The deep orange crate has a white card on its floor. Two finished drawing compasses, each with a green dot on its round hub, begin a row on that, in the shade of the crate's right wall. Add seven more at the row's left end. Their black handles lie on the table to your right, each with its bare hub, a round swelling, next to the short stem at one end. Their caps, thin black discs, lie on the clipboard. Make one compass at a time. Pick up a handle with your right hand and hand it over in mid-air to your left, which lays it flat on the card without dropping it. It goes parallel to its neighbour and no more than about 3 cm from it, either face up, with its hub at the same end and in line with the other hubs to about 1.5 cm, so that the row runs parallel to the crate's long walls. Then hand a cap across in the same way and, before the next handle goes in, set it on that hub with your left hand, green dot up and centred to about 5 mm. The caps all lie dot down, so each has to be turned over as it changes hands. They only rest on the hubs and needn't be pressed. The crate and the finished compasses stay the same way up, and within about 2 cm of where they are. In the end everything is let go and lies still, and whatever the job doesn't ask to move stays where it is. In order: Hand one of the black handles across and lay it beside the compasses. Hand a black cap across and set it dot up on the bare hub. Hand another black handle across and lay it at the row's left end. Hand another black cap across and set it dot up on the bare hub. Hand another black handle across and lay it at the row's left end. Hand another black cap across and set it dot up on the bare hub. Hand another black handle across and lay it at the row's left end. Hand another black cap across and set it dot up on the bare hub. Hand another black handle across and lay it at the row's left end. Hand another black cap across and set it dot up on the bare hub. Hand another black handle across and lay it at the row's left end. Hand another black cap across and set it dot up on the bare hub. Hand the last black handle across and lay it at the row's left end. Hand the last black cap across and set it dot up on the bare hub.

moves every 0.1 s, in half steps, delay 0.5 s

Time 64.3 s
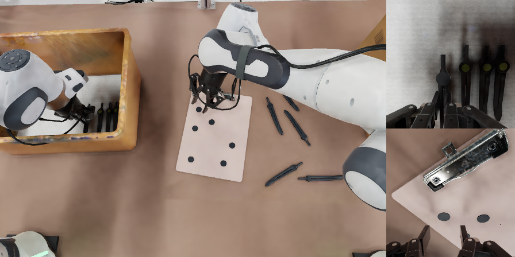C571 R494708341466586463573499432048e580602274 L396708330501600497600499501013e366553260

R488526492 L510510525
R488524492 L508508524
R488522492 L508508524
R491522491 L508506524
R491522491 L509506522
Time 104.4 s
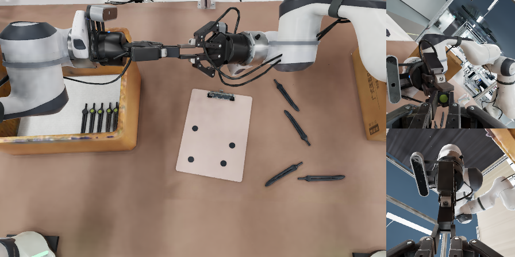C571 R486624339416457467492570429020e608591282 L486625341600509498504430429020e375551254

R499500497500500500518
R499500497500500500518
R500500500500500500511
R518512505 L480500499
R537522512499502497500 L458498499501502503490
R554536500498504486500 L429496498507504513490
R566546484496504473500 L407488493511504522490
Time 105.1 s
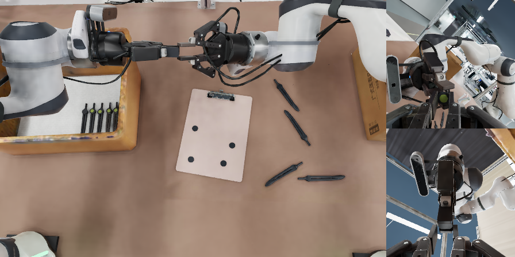C571 R485624339416457467492570429036e608591282 L485626341600509498505430429020e375551254

R575560458497506453500 L372480487519506537490
R579572437497510436500 L347474483524508550490
R582586423501512420500 L325472483529510562490
R587594412502512411500 L313472483531510567490
R591600405506512409500 L309474483530512569490
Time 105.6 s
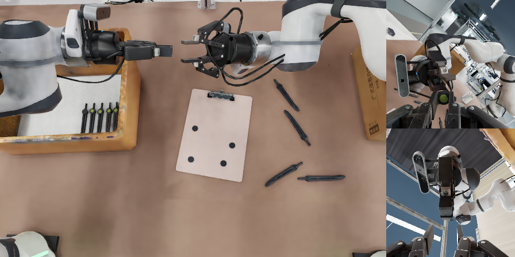C571 R491629340413462469495569428038e610585279 L475627343599516498509434426020e371550250

R595604402507512407500 L310480484529516571490
R595602398507512407500 L312486485527518570490
R596600394504512408500 L314488486525522571490
R600590387502514407500 L318508488522528572490
R606584384502516407500 L321524490518530574490
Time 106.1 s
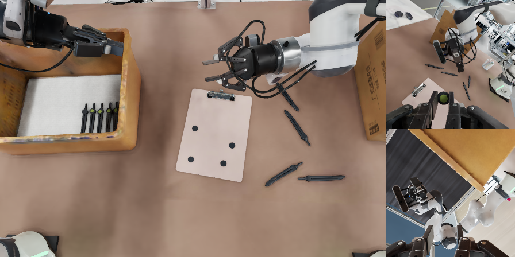C571 R503643332403500475519566427038e614569267 L445624343586551496523455414020e364545238

R612574377502520407500 L346568494514530570490
R618566374502522409500 L370606495509532565490
R620560370503524410500 L415646495507528553490
R622556371506524409500 L449676499505526543490
R619562377510522409500 L480694499503522533490
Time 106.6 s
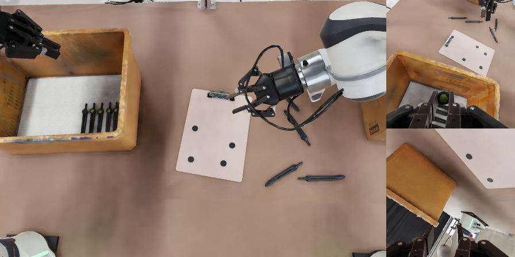C571 R520661317417554484545547424038e614552242 L407626342551586500525485404020e360544226

R618568383512520410500 L496700500502520528490
R599596407513516421500 L504698502502518523490
R585622431514510433500 L505696503500516522490
R552636464510504458500 L507686504501514521490
R519640485504498479500 L511676505501512521490
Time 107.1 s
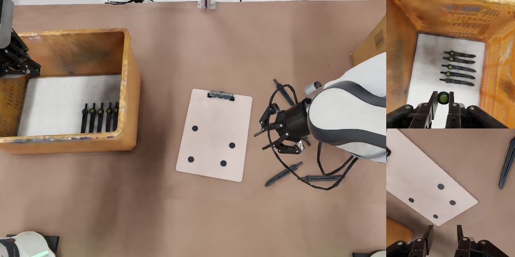C571 R541674294460591492551515415038e615545219 L389650341519598500514497401020e361544230

R488626496497496496500 L512648506501508516490
R471612499491494504500 L514626507499506511490
R461592498491494509500 L514596507499504506490
R459572501492494507500 L511576510
R458552503495492506500 L510550512
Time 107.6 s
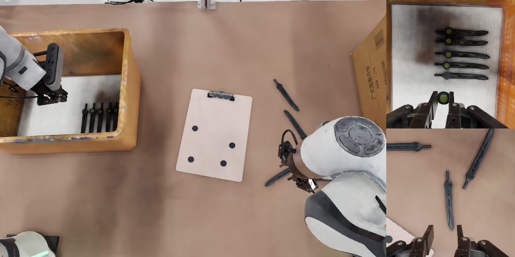C571 R560695281503600504545502411038e613546218 L388690340504600500504500400020e365549249

R456536502496492507500 L512534513
R457526501499492506500 L510524512
R462520501499490506500 L511518510
R464516500500490504500 L511514510
R466514501500490504500 L509512509
